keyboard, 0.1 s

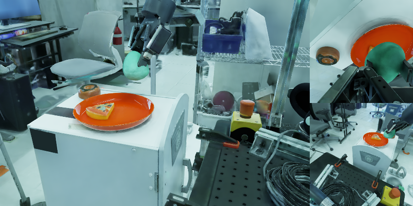R -44 173 624, -38 85 -37, 54 -12 -83, 46. Camera 278, 0 41 91, 100 0 0

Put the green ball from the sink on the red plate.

> a2 f2 s7 x40
